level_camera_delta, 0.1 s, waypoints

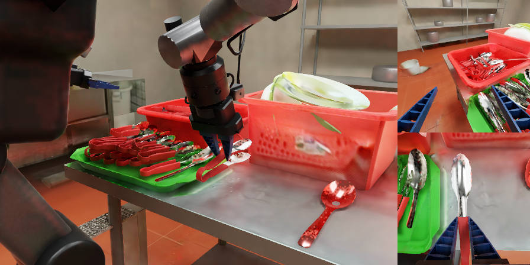R 55 254 755, 23 91 34, 82 1 -58, 19. L -290 149 1154, 85 25 46, 48 -1 -88, 101. Camera 352, 0 26 97, 100 0 0

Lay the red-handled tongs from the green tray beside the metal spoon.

R526501488499500499481
